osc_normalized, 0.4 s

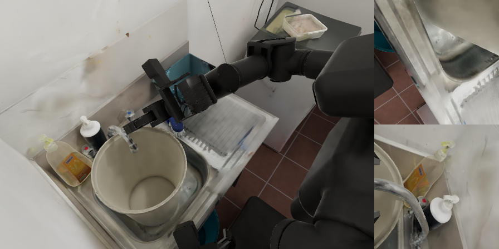R 498 177 407, 60 54 -59, 19 -82 -55, 52. L 170 250 234, 35 -57 -75, -54 -77 33, 107. Camera 142 368 933, 37 -45 -81, -78 -63 -1

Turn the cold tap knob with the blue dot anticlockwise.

[-0.003, -0.075, 0.053, -0.008, 0.006, -0.002, -0.04, 0.000, 0.000, 0.000, 0.000, 0.000, 0.000, -1.00]
